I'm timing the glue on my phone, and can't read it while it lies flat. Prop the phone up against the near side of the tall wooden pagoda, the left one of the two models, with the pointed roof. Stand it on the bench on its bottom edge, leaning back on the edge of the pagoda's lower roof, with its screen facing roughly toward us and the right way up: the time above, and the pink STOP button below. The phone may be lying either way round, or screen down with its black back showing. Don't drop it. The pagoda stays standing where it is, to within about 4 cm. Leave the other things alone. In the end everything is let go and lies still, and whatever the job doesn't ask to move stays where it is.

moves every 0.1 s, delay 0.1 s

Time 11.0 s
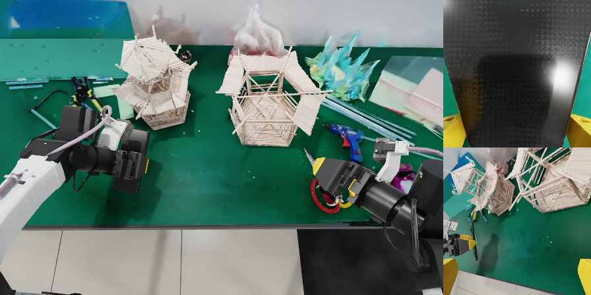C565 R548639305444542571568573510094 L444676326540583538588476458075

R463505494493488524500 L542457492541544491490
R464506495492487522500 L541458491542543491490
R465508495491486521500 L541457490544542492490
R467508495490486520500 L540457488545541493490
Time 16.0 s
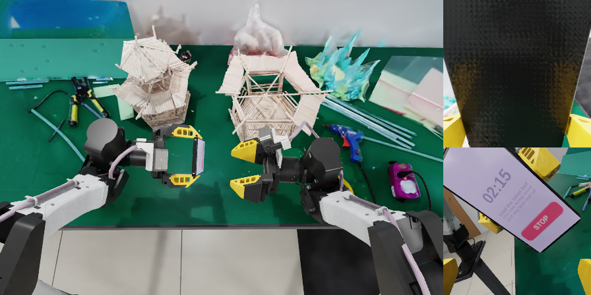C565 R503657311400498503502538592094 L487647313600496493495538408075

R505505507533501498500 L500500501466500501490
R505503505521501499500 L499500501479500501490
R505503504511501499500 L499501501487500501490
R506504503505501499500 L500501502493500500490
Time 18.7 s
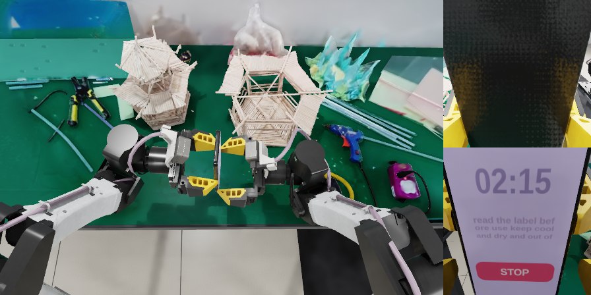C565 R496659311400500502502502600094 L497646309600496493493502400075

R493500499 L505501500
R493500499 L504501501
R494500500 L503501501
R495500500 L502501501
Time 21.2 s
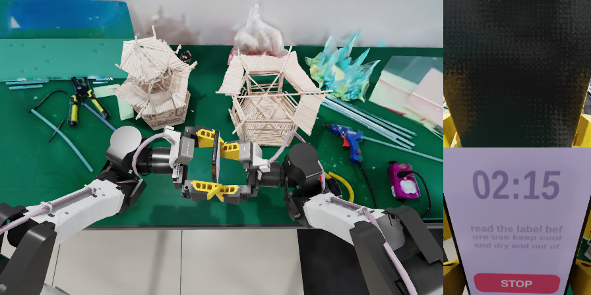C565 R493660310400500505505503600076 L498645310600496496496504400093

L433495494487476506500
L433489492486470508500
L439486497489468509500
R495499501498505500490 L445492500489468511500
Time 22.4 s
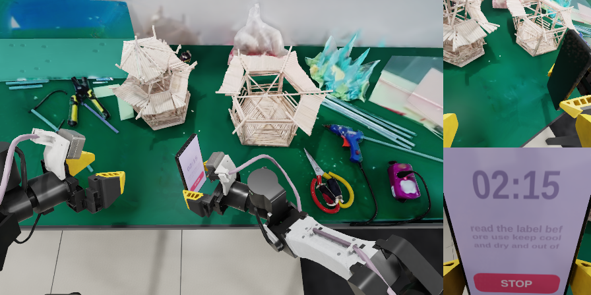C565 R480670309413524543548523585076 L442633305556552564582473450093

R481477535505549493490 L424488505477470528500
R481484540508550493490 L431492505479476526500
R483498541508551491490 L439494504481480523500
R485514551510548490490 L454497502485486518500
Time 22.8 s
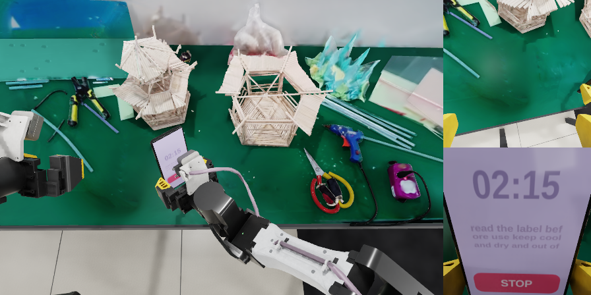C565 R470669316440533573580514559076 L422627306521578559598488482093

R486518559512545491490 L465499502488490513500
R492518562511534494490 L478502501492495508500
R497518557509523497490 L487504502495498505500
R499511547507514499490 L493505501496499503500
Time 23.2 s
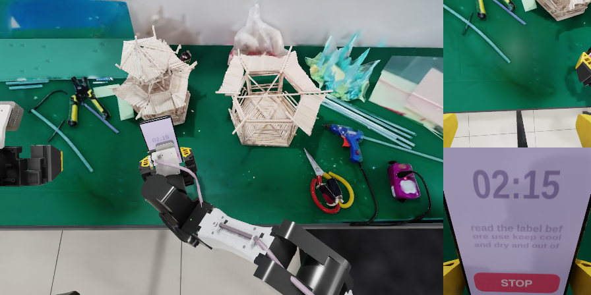C565 R463681333473532591596501528076 L413625306505585552600499493093

R502507544505510500490 L495505500497500502500
R500502534505506500490 L497506501497500501500
R497499526505504500490 L497506501497500500500
R495497518504502500490 L498506501497500500500
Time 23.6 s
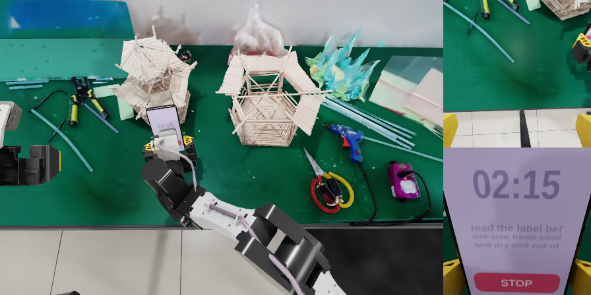C565 R464687346482530594598500519076 L412626306503586551600501493093

R494497513504501500490 L498504500
R495494510503501500490
R495492507503501500490
R496491506503502501490
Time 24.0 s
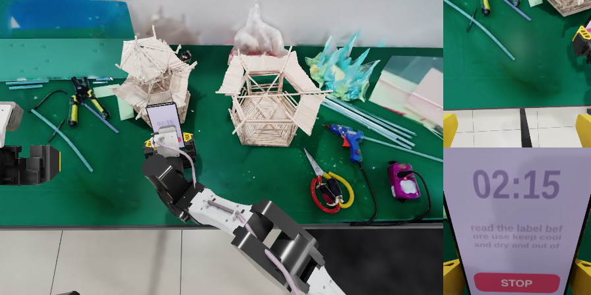C565 R463688348482529594598499519076 L411627307503587549600501493093

R497492505503502500490
R497493505503502500490
R497494505503502500490
R499495504
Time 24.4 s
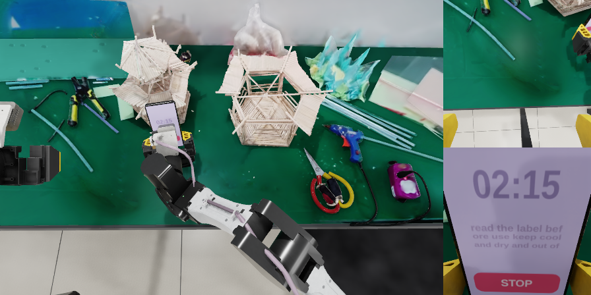C565 R462688349482528594598500519076 L411627306503587549600501493093

R501497502
R501498501
R500498501
hold
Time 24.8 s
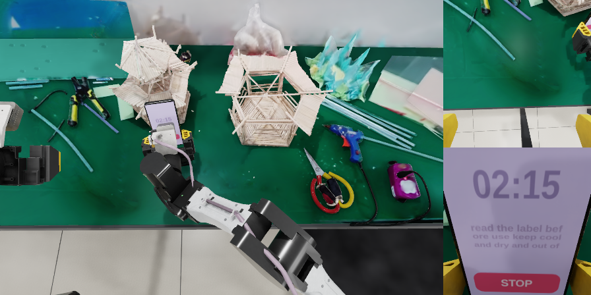C565 R462687350483527595598499518076 L411627306503587549600501493093

hold
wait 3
R499502501
R499505503
R499506503
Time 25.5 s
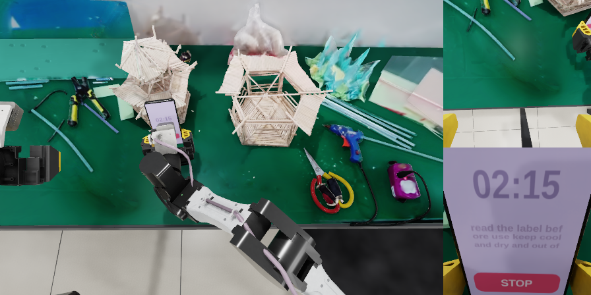C565 R462687350484526595599499517076 L411627306503587549600501493093

R499508504
R500508505
R500506505
R501507506
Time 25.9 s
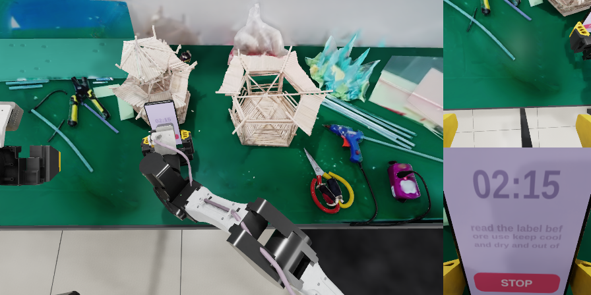C565 R461689351484526595599499517076 L411627306503587549600501493093

R500507507
R500507506
R500507504
R500507503
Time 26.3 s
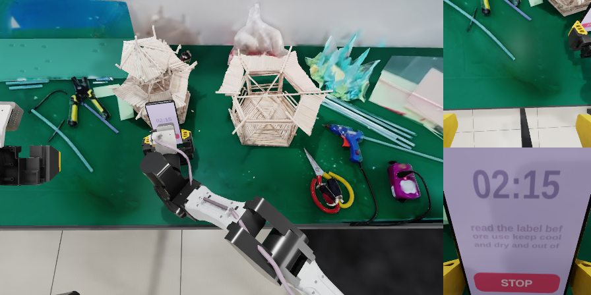C565 R461691352484526595599499516076 L411627306503587549600501493093

R500508502
R500509502
R500510502
R501510502
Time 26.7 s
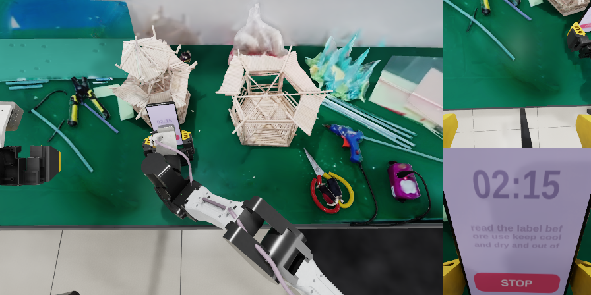C565 R461693353484526595599499516076 L411627306503587549600501493093

R500507502
R501506501
R501506501
R501506501
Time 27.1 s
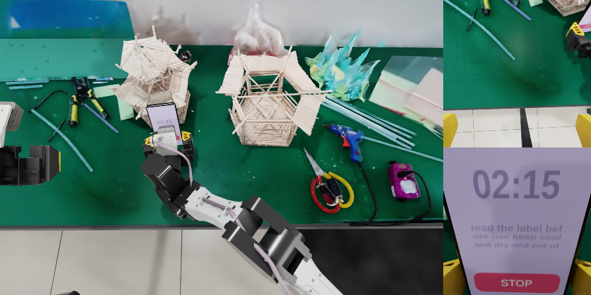C565 R461694353484525596599500516076 L411627306503587549600501493093

R501506501
R501506501
R501505501
R501505500
R501505500
R501505500
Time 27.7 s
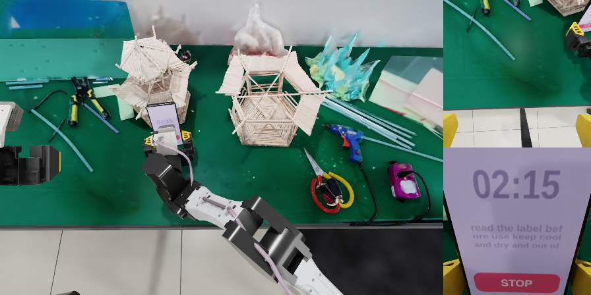C565 R461694353483525595599500517076 L411627306503587549600500493093

R501505499
R501505499
R501505499
R501505499
R501505499
R501504499
R501504500
R501504500
R501504500
R502504500
R501504500
R502504500
R501504500
R501504500
R501504500
R501504500498500499490
R501504500497500499490
R501503501496500499490
R501503501496500499490
R501503501496500500490
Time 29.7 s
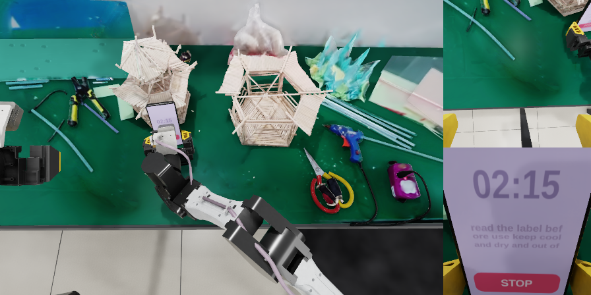C565 R461694353484527595599499517076 L411627306503587549600500493093

R502503501
R501503500498499500519
R501502500498499500519
R502503500498499500516
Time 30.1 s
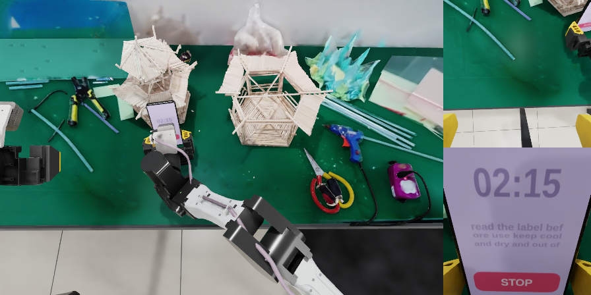C565 R461695354484529594598499517085 L411627306503587549600500493093

R499496498
R496493496
R495492496
R496491498
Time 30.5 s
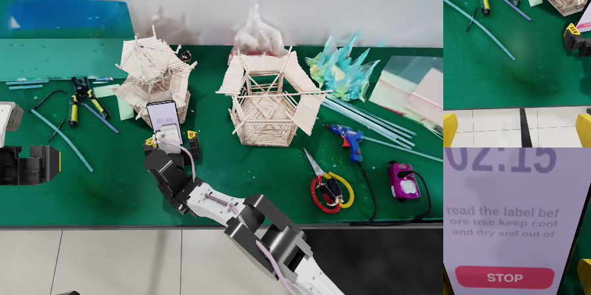C565 R463698354484532593598497518093 L411627306503587549600500493093

R497491499
R498489495
R499487491
R500481479
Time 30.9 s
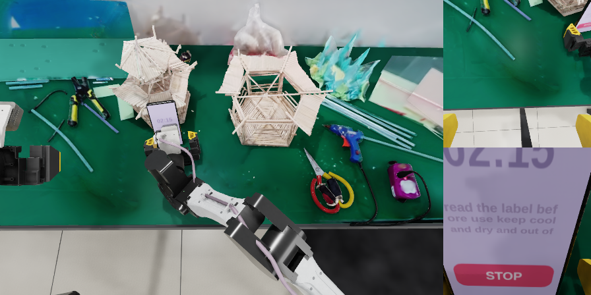C565 R463699353484532593598498518093 L411627306503587549600500493093

R501470471502501502500
R502458468504501503500
R502453467505502505500
R503457473505503504500
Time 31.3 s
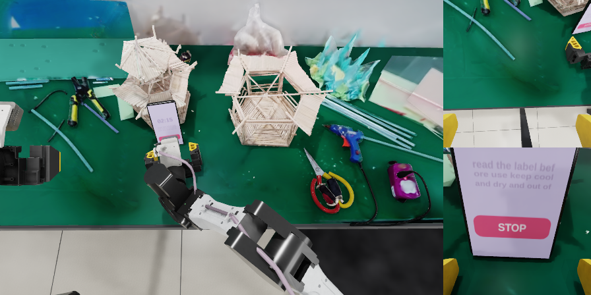C565 R464698343483534592598496520093 L411627306503587549600500493093

R504465477504503504500
R504473487503503503500
R503478495503503503500
R502480499503503503500
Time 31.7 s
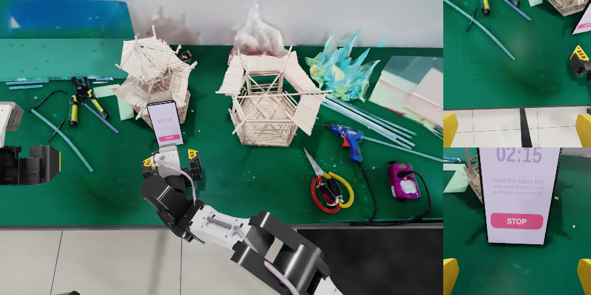C565 R465692336483533593598497519093 L411627306503587549600500493093

R502481500503502502500
R501481500503502502500
R500481500503502502500
R500482500502501503500
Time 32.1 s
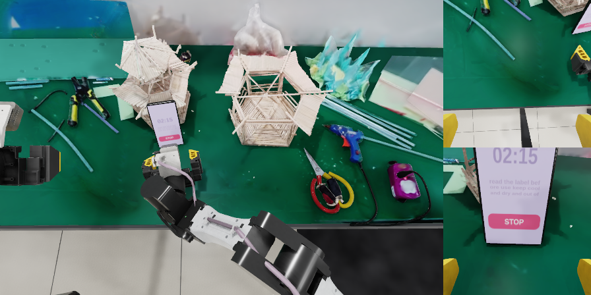C565 R465691336484532593598497518093 L411627306503587549600500493093

R499487500
R499494500
hold
R499504499
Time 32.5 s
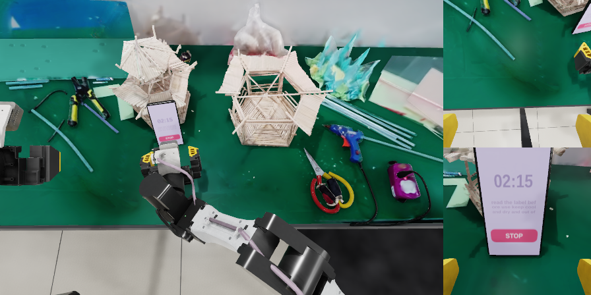C565 R465686337484530594598500517093 L411627306503587549600500493093

R499503499
R500503500
R500503500
R500503500
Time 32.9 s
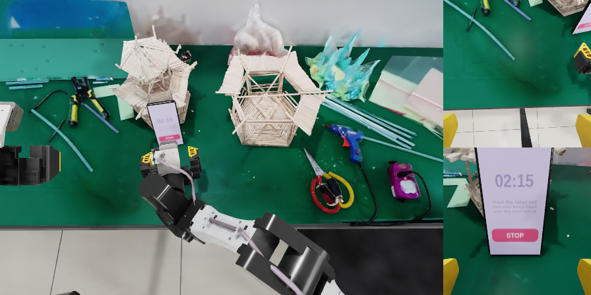C565 R465686336483530594598500517093 L411627306503587549600500493093

R500503500
R500503500
R500502500
R500502500
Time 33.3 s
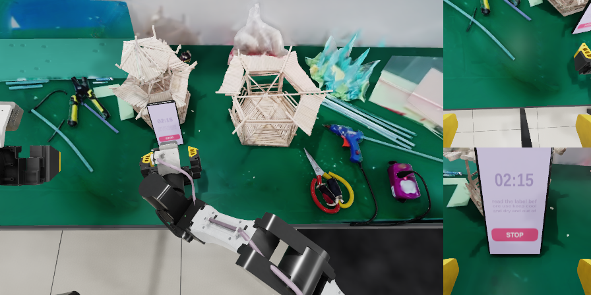C565 R465687336483530594598500517093 L411627306503587549600500493093

R500502500
R500502500
hold
R500502500
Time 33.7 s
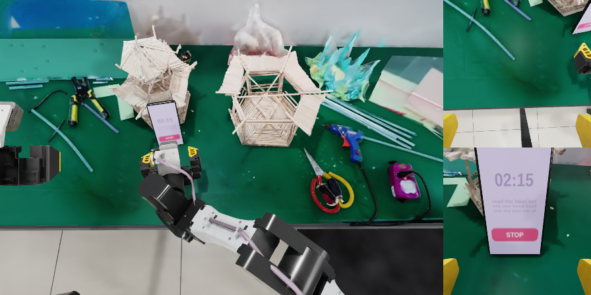C565 R465687336483530594598500517093 L411627306503587549600500493093

R500502500
R500502500
done
